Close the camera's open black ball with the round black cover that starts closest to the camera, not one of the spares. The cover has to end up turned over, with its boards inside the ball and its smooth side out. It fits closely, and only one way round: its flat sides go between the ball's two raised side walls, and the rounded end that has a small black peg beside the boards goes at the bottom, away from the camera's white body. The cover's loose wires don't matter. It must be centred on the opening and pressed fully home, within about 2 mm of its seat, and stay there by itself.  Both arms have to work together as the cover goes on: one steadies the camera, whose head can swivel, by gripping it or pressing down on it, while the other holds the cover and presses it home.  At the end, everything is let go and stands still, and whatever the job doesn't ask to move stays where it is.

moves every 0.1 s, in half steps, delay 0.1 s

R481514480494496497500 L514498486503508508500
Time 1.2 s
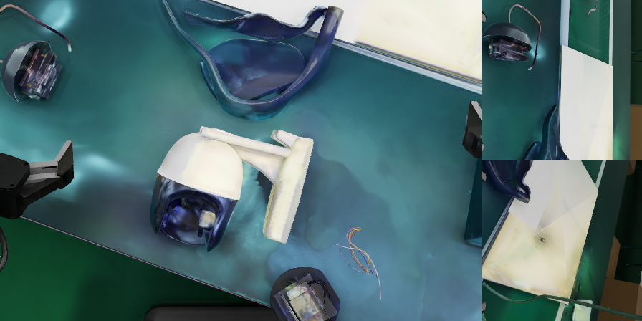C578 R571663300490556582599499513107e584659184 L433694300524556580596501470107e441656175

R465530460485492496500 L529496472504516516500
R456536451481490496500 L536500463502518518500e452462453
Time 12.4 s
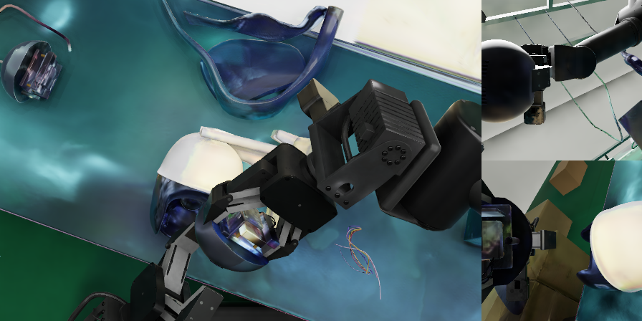C578 R493678261431555454572554456070e601648239 L494678262568459561486574566107e424647170

L518488514
L511492509
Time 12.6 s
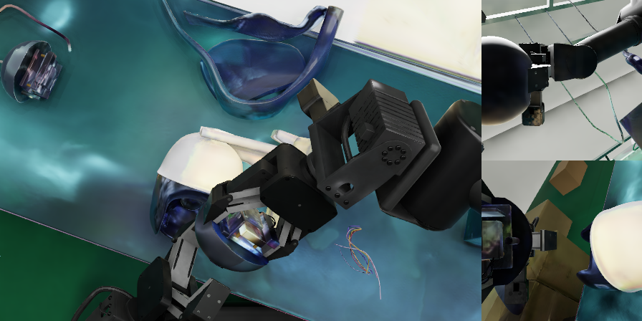C578 R493678261431555454572554456070e601648239 L495677263568459561486574566107e425648170

L509492507
L511492507
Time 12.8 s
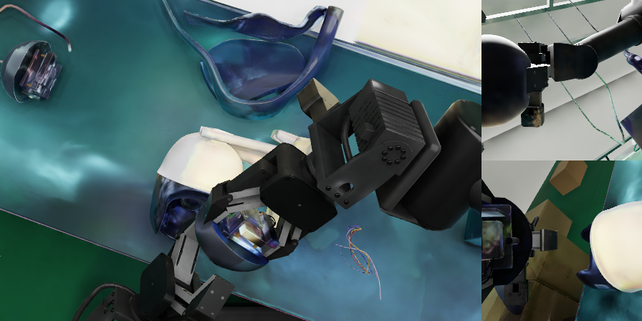C578 R493678261431555454572554456070e601648239 L496677264568458561486574566107e425648171

L513490508
L513490508
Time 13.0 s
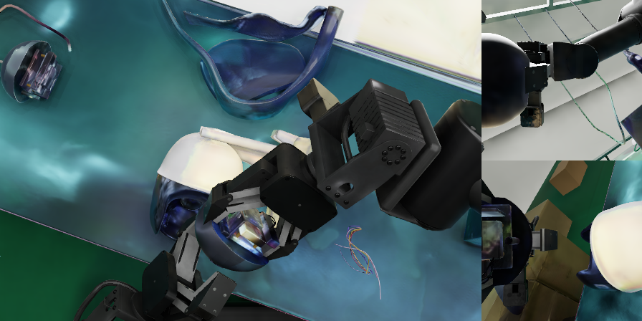C578 R493678261431556454572554456070e601648239 L497676265568458561486574566107e425649171

L513490508
L509494505500500500460
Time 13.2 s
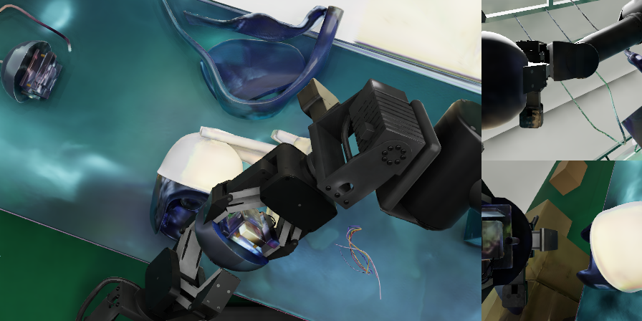C578 R493678261431556454572554456070e601648239 L498675266568459561486574566104e426649171

L506496501500500500460
L504498500502500498460
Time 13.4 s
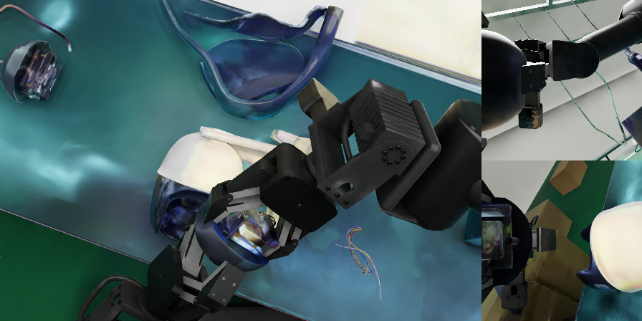C578 R493678261431556454572554456070e601648239 L498675266568458561486574566086e426649171

L502498500500500498460
L502498500500500500460
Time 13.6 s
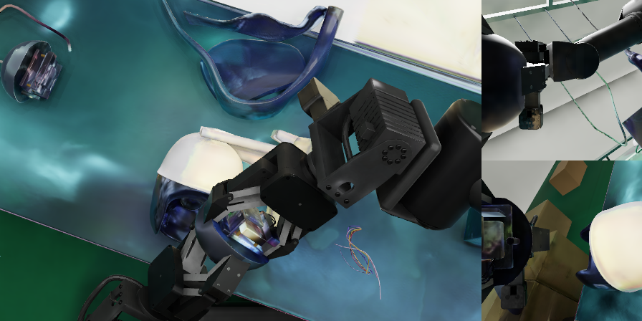C578 R493678261431556454572554456070e601648239 L498675266567458561486573566087e426649171

L502498500500500500460
hold
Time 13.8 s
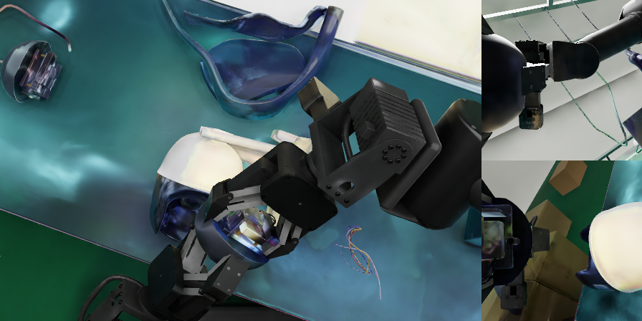C578 R493678262431556454572554456070e601648239 L498675266567458561486574566087e426649171

hold
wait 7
R500500498500500500514 L500500498
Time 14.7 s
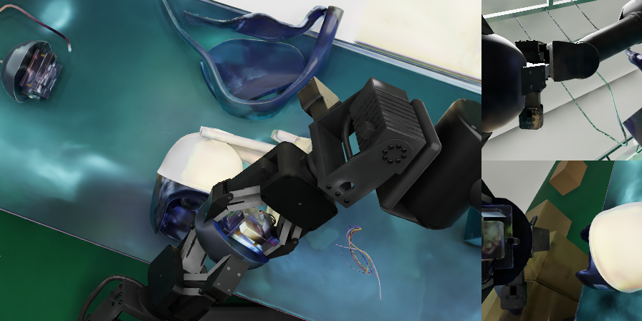C578 R493678261431556454572554456070e601648239 L498675266567458561486574566087e426649171

L500502496498500500490
R504498502500500500527 L489508489492496501490
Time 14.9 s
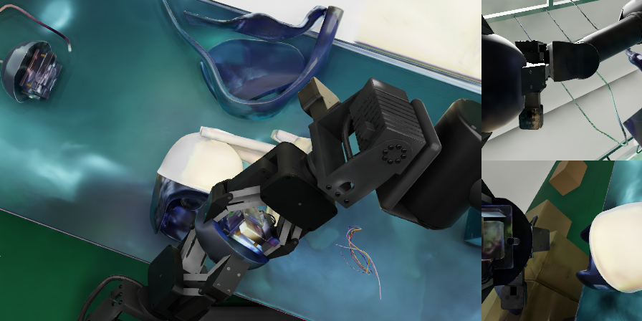C578 R493678261431555454572554456079e601648239 L498675265567458561486574566087e426649171

R507500507500500498518 L478514483488494501490
R511498511500500498515 L467522478480488504490
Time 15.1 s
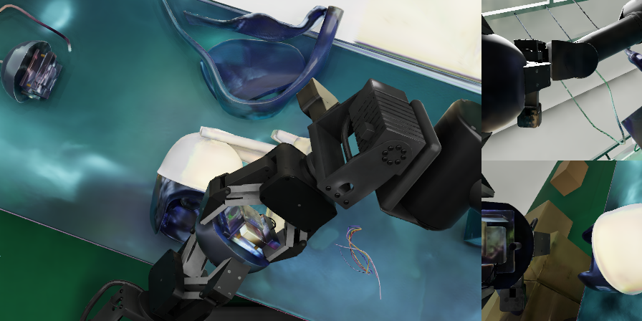C578 R493677261431555453572554456095e601648239 L497676264566461564485576563087e425647169

R516496516502500498507e502502496 L463524476472486505490
R519496520504502498507e502502496 L465522478468484506490
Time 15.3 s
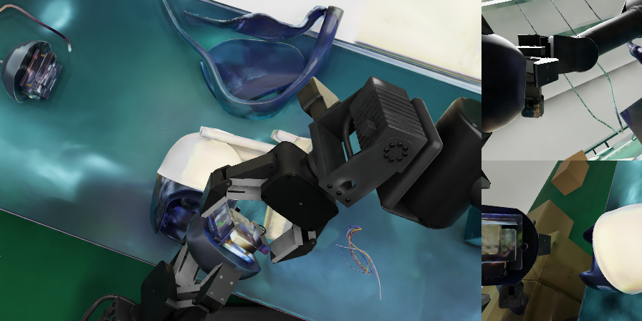C578 R495677262431556453573553457100e602648239 L494679262563468571480582554087e424644165

R515498520504504498505 L468522484466482506490
R511506521509504493505 L473518489466482506490
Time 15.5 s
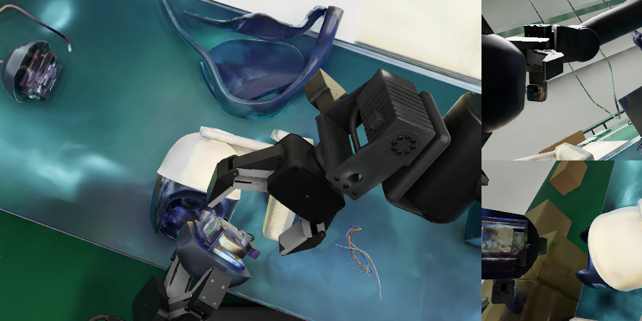C578 R496677264431557455572554457105e602648239 L490682260558482579474588540087e422639161

R507512525515504488500 L477516493466482506490
R500518530522506483500 L479514496468482506490
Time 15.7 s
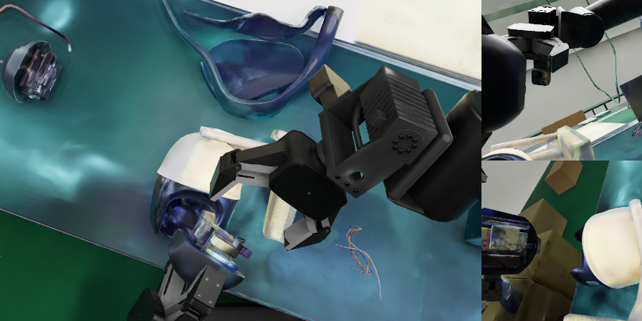C578 R496678267433563460574553458106e602647240 L488684260553493585470591527087e421636158

R494524533526506479500 L481514496468482506490
R487524530528506479500 L482514498466482506490
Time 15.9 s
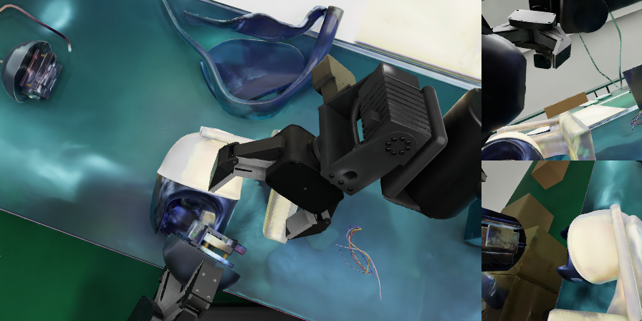C578 R496680269436569466576551460106e601647240 L487685260549501587467593517087e421633156

R484526530530508478500 L482514498466482506490
R485526528530508478500 L482512498468482504490
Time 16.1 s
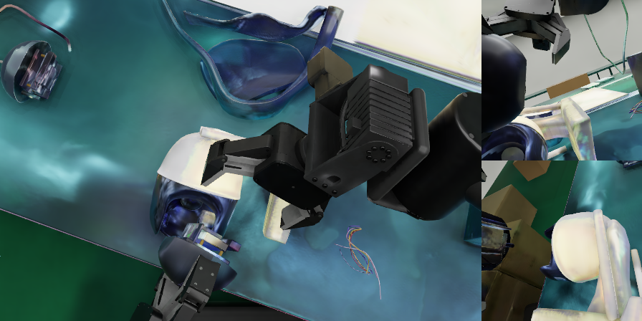C578 R494683273441577476579549463106e600648241 L486687260543514589464593503087e421631153

R485526528530506478500e483494522 L481514496468482504490
R485526530530506478500e481492526 L482514498468482506490
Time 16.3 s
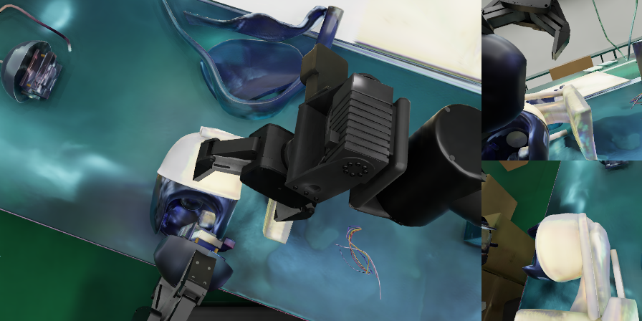C578 R492687276448585489583546467106e597647244 L483689259535528589462592486087e422628151

R486526532530506478500 L480512498468482506490
R485526528528506479500 L482510500468482504490
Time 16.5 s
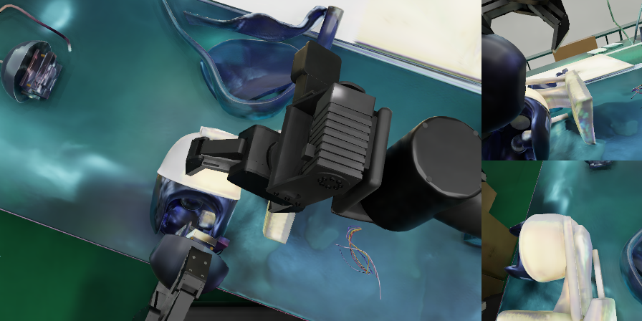C578 R491690280455589499585543469106e594647245 L482691259529539587461588473087e423627150

R485526528527508477500 L482512500468482504490
R487528524526508479500 L484514502468482506490
